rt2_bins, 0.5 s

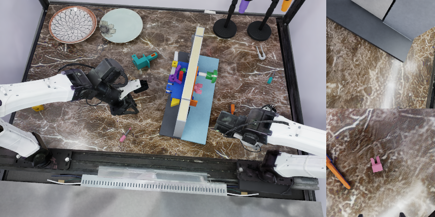R 126 -326 107, 38 -32 -87, -65 -76 0, 30. L 178 80 115, -4 -63 -77, -90 -31 30, 28. Camera -156 -26 926, 39 1 -92, 6 -100 2

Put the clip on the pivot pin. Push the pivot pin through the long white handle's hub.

0 128 128 128 128 128 128 172 107 139 126 181 153 170 180
